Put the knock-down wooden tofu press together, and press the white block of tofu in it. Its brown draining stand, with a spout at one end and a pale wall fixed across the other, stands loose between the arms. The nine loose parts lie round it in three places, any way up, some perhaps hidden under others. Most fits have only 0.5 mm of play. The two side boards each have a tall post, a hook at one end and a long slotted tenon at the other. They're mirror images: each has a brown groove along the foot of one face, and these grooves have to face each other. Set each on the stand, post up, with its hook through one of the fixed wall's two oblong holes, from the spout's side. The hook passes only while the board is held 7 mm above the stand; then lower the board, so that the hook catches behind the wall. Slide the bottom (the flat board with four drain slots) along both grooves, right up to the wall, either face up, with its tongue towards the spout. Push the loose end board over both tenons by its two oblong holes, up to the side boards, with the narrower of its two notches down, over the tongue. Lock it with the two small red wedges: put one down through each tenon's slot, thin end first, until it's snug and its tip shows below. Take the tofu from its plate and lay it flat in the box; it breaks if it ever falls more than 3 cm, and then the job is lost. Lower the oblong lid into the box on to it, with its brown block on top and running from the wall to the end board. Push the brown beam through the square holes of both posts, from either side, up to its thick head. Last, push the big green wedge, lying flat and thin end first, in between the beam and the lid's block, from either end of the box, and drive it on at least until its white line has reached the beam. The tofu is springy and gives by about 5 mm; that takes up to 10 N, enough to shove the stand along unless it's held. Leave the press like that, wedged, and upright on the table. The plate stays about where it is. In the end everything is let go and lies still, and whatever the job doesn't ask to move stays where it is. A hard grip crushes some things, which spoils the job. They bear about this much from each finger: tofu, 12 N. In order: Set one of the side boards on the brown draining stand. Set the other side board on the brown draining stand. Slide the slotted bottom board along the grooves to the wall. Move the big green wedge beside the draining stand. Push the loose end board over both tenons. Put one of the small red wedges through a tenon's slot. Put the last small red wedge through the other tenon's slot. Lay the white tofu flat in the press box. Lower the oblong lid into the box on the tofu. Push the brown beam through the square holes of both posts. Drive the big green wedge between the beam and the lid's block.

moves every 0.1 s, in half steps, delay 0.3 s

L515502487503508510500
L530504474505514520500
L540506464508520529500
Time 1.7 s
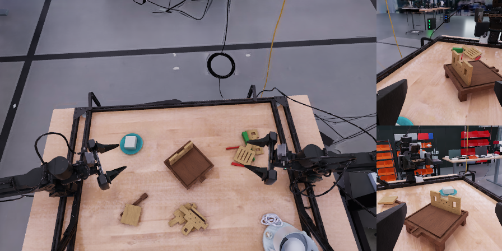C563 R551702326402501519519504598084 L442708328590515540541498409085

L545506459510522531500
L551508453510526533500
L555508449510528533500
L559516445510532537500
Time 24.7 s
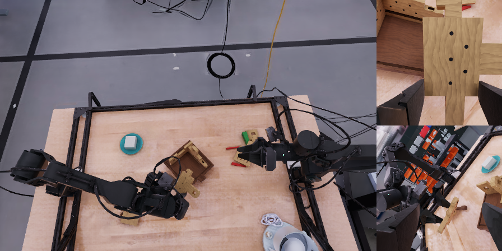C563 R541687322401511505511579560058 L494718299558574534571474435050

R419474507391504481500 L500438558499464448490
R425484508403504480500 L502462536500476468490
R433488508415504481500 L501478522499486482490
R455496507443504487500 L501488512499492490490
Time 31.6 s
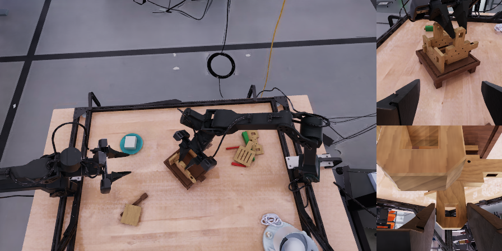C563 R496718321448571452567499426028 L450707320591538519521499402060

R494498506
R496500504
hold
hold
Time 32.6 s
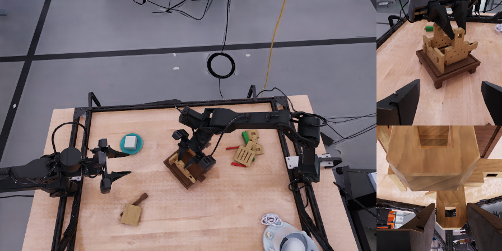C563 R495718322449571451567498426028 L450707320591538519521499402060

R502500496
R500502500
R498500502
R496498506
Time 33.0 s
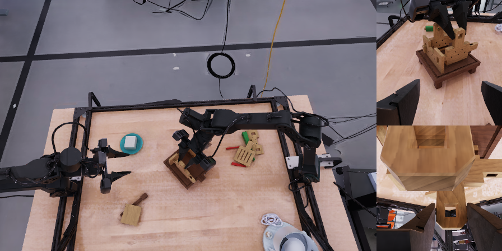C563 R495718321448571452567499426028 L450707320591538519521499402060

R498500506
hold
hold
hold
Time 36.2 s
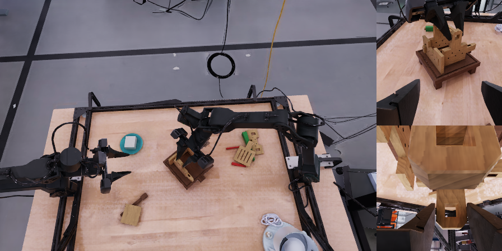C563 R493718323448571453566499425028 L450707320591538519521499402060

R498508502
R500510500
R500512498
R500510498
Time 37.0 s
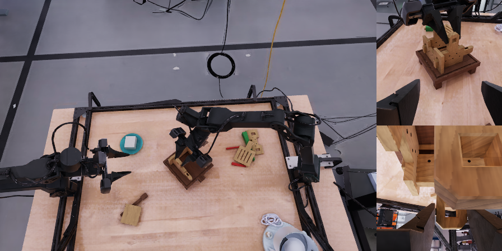C563 R492720325448570452567499425028 L450707320591538519521499402060

R500500500500500500514
R500502500500500500509
R500500500500500500506
hold
hold
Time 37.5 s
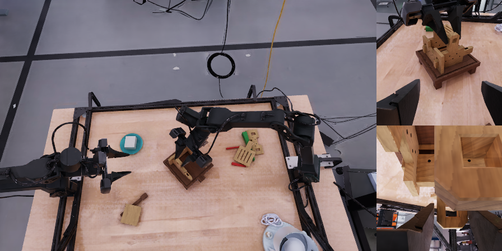C563 R492720325448571452567499425033 L450707320591538519521499402060

hold
R508490506
R515480511498500500500
R531466524502498502500
R542458535508494502500
R569476544537476510513
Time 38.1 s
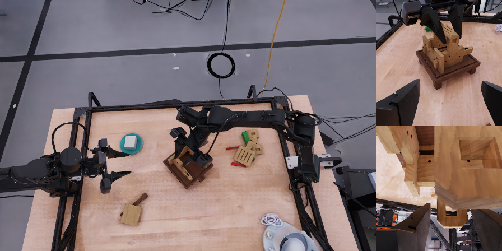C563 R492720325448571452566499425037 L450707320591538519521499402060

R589498547563458520513
R607516549577444521522
R613520547577438515515
R618522543574434506520
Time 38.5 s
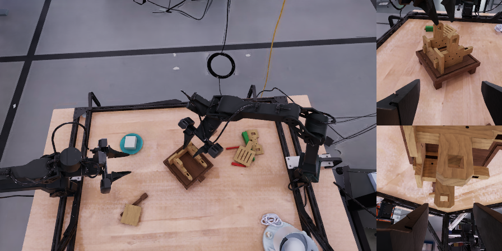C563 R503713333449575458574513434044 L450707320591538519521499402060

R620522539572434502513
R622528531566432496518
R622530529565428492512
R621530523559426486507
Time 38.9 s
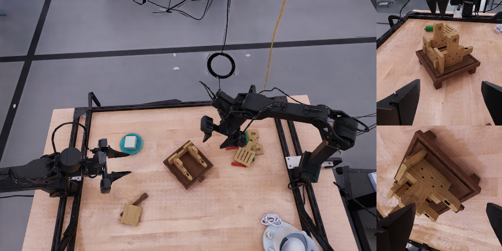C563 R526716342455587479589543487070 L450707320591538519521499402060

R621534519555426479500
R611534515547430477500
R602532510539436476500
R572522504527454482500
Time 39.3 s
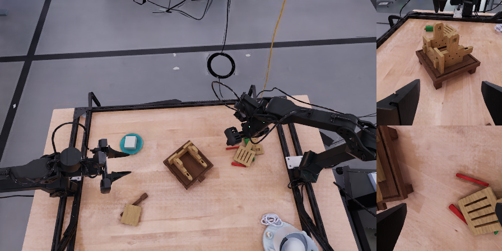C563 R547721346465593495584534542084 L450707320591538519521499402060

R548516503517470487500
R526508500508484492500
R516506501504490496500
R506502500502494498500
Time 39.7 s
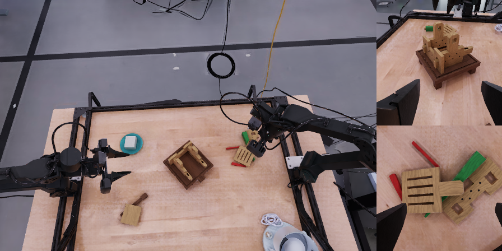C563 R568727348479597510558504582084 L450707320591538519521499402060

hold
hold
hold
hold
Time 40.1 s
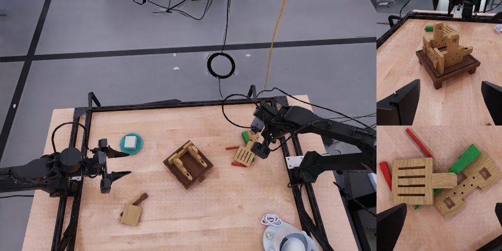C563 R571728348481597511552500585084 L450707320591538519521499402060

R500502500498488496494
R498504502498476492494
R494506504495452488484
R490508503491434485487
R488510505487410485473
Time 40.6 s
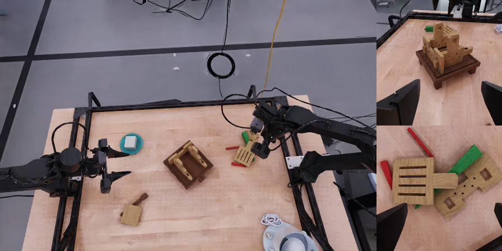C563 R570728348481598510548500588081 L450707320591538519521499402060

R488512505483398487480
R486512507478392497476
R484512507474392502486
R486510505475402509492
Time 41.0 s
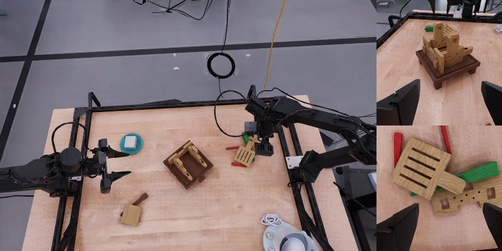C563 R568730349489599495500505600055 L450707320591538519521499402060

R488508505475416513500
R492506504481442511500
R494504504487462509500
R498502500494480504500
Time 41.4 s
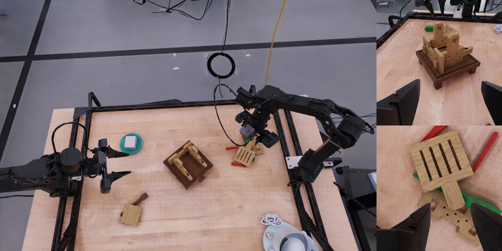C563 R565732350498596473435519573036 L450707320591538519521499402060

R498502500496488502500
R500502498496494502500
hold
hold
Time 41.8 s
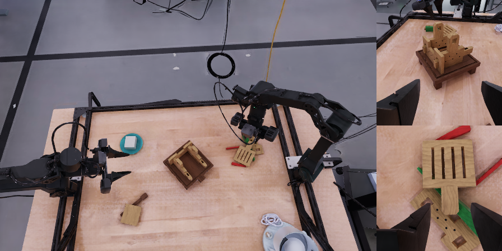C563 R564733351500594465418520554036 L450707320591538519521499402060

hold
hold
hold
hold
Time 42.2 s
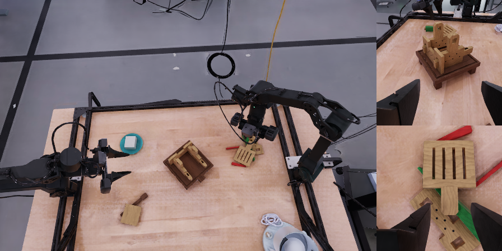C563 R564733351500593464417520552036 L450707320591538519521499402060

R500518498
R500538494
R500544492502500498500
R498538492
R500528494
R500524496
R500512498500500500474
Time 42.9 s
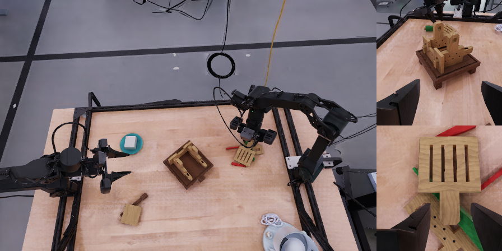C563 R564739349501593464417521552036 L450707320591538519521499402060

R500504500500500500474
R500500500500500500484
R500500500500500500489
R500500500500500500489
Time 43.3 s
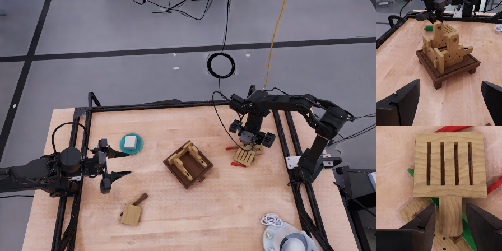C563 R565743349501593464417521552024 L450707320591538519521499402060

R500498502500502500489
R498476500
R500452500
R500446500
R500456500
R500476498
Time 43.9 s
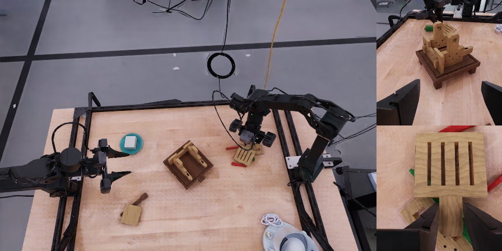C563 R565741349501593464417521552022 L450707320591538519521499402060

R500492500
R502500500
hold
hold
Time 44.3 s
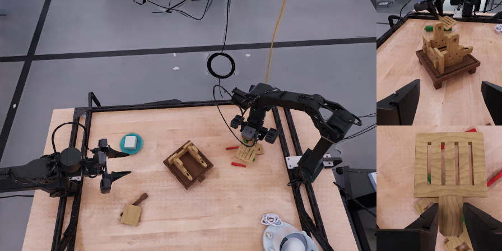C563 R565733349502593464417522552022 L450707320591538519521499402060

hold
R505486488506510492490
R510470475511520485490
R509450448526542475490
R510438434538558470490
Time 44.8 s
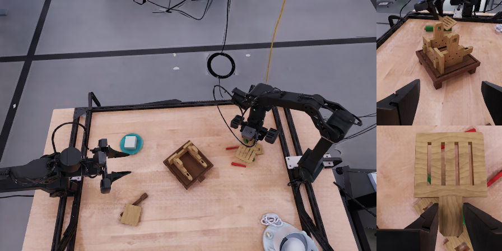C563 R565733348501594465418521553022 L450707320591538519521499402060

R500444426545568477490
R490452425547572487490
R474468426546574503490
R462478430545574513490
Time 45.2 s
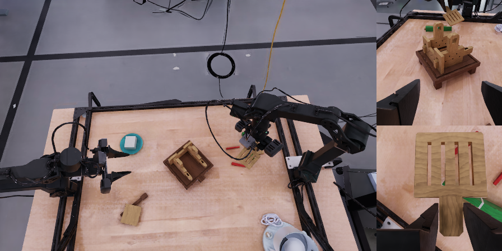C563 R566724340509597479437522575022 L450707320591538519521499402060

R444498427541578524490
R424512423540584538490
R408534424529582550490
R398544428521578557490
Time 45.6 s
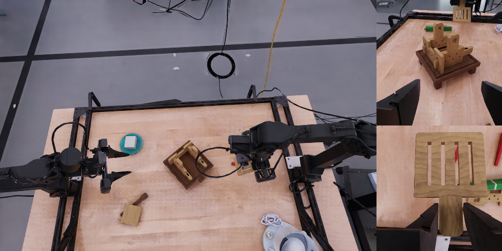C563 R561717323507599510489491599022 L450707320591538519521499402060

R396554436508568559490
R393558439500562560490
R408552460495548548490
R421544479494534538490
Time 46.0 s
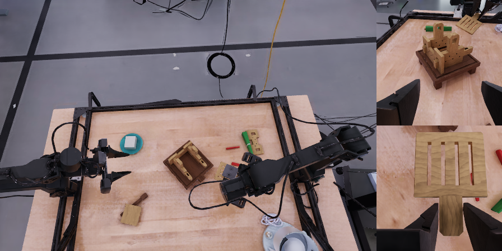C563 R545723310489595530541477588021 L450707320591538519521499402060

R441526510497516518490
R456512531500506506490
R468502536
R476504529
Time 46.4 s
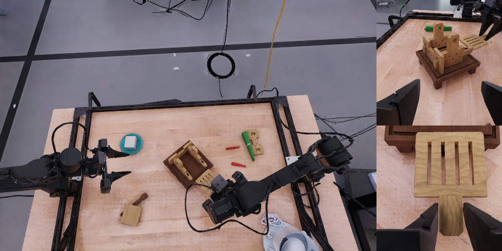C563 R525734302468587537575499566021 L450707320591538519521499402060

R487502511
R496500504
hold
hold
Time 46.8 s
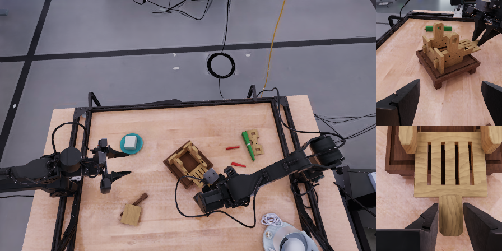C563 R519735308468587538576500565021 L450707320591538519521499402060

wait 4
R498502502
R496502504
R494500506
R494500506
R496500506
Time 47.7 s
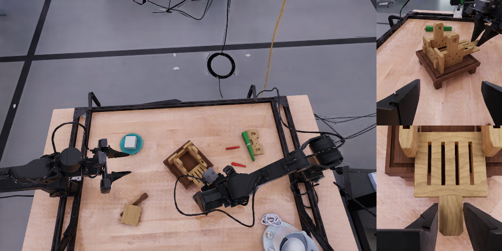C563 R519736309468587538576499565021 L450707320591538519521499402060

R496500506
R496500506
R494500506
R496500504
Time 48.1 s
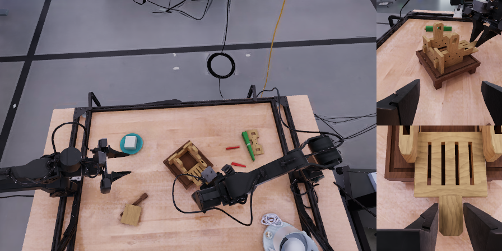C563 R518736310468587538576499565021 L450707320591538519521499402060

hold
hold
hold
hold
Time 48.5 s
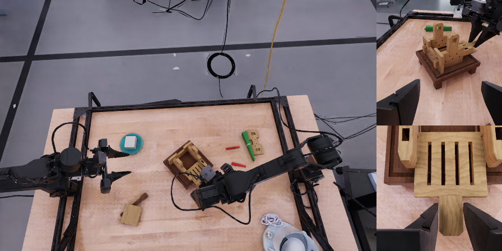C563 R517736311468587538576499565022 L450707320591538519521499402060

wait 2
R491500509
R483498521
R478500527
R478498527
R476498525
R476498525
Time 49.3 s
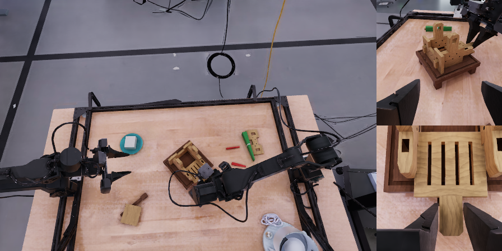C563 R515736313468587538576499565022 L450707320591538519521499402060

R478500525
R478500525502498500490
R483500521
R485498515
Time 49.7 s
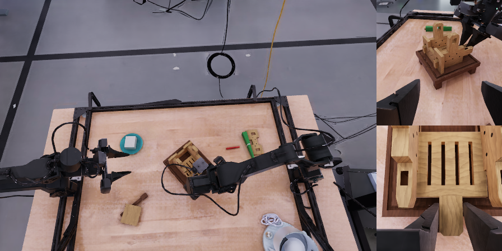C563 R510736318468587538576500565022 L450707320591538519521499402060

R489500511
R491500509
R496500508
hold
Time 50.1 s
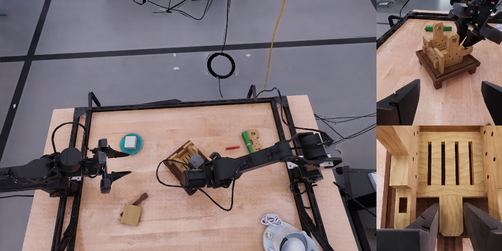C563 R507736322468587538575499566022 L450707320591538519521499402060

hold
hold
hold
hold
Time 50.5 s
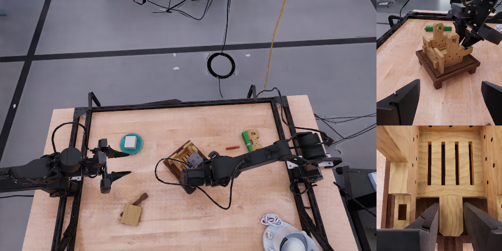C563 R506736323468587538575499566022 L450707320591538519521499402060

R500500500500500502514
R498500500500500502509
R500500500500500500506
hold
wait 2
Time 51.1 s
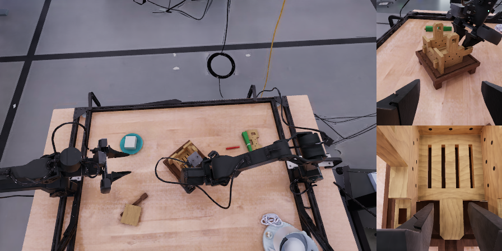C563 R506736323467586538575500566031 L450707320591538519521499402060

R504488492
R511476487500500498500
R525454483498502496500
R535434486
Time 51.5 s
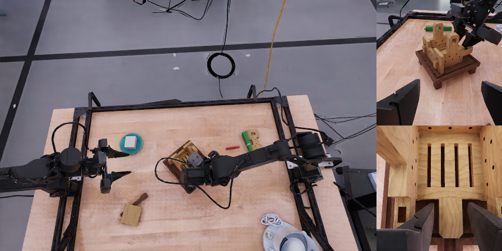C563 R506736323467587538575499566031 L450707320591538519521499402060

R561426514494512496500
R584430539490520493500
R601444558489526491500
R605456558489526489500
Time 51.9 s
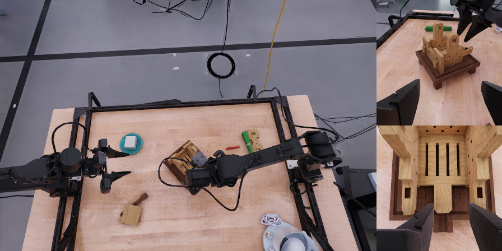C563 R512725321469588537576499565031 L450707320591538519521499402060

R607480561487528491495
R611502561484528493495
R607534559484528495500
R601552556486526495500
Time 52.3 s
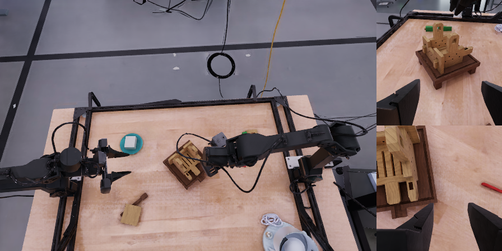C563 R531714331481592535586499551030 L450707320591538519521499402060

R591570552486524495500
R583576547486522497500
R562564534490516499500
R543548523494510500500
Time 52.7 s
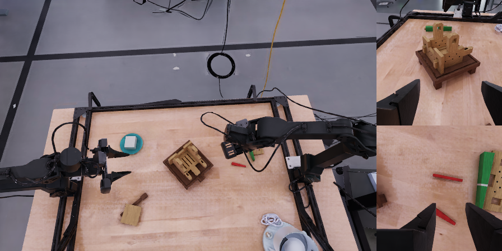C563 R552721343490596528594500533026 L450707320591538519521499402060

R523528511496506500500
R514518507
R510510505
R508510504498502500500
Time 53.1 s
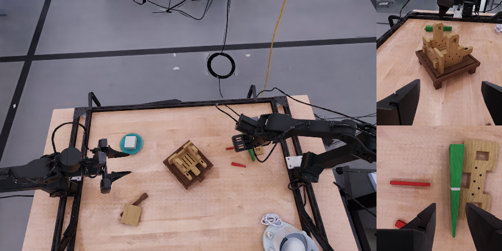C563 R563732349493597523597501524026 L450707320591538519521499402060

R506506504
R502504502
hold
hold
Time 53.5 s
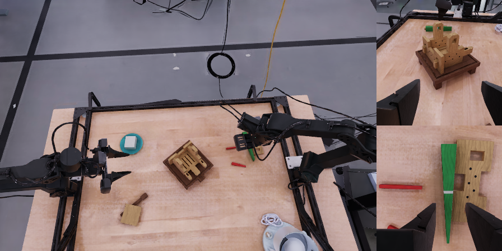C563 R566735350494597522598501521026 L450707320591538519521499402060

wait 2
R500518500504500500500
R500538502506498500500
R500544504
R498538506504500500500
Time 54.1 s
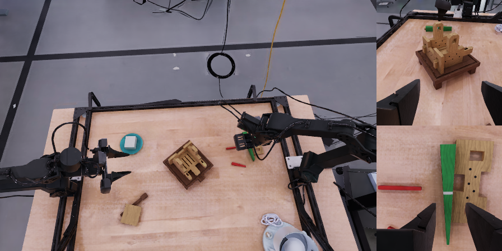C563 R566736350494597522598501521026 L450707320591538519521499402060

R500530504
R502524504
R500512502500500500474
R498502502500500500474
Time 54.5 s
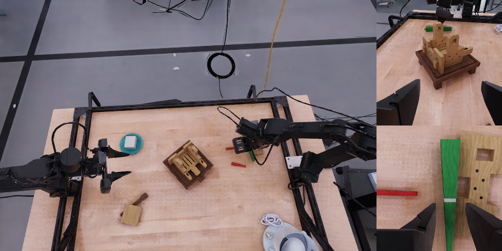C563 R566743351494597525597501522026 L450707320591538519521499402060

R500500500500500500486
R500500500500500500489
R500500500500500500489
R500500500500500500489
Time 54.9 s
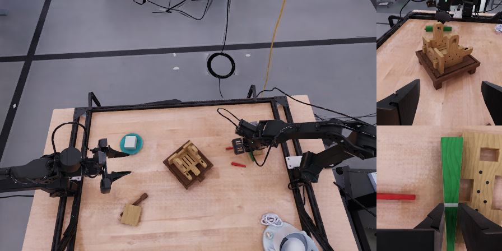C563 R565746351494597525598500522012 L450707320591538519521499402060

R500476500
R500452500
R500446500
R502456500
R498474502
R502492502
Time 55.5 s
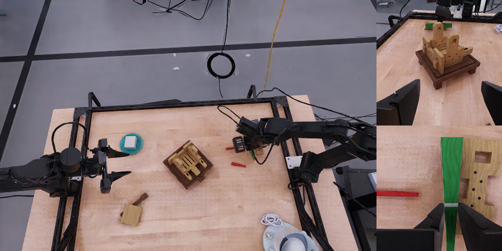C563 R566740351494597525598500522012 L450707320591538519521499402060

hold
hold
hold
R486500507500488498490
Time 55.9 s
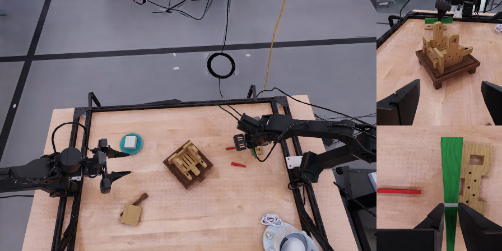C563 R566736351494597525598500522012 L450707320591538519521499402060

R469500514498476498490
R438500528496452496490
R417502539494434496490
R399500548496418498490
R391502551498412498490
R389500553502408502490
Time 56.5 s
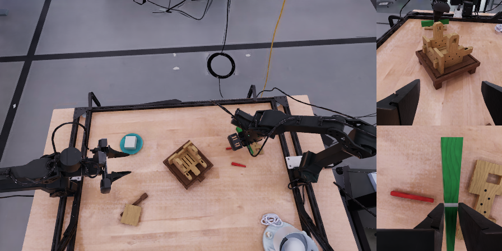C563 R557736355491597521590499544012 L450707320591538519521499402060

R386500555504408504490
R405508548506420506490
R419512541508432506490
R455532521504464504490
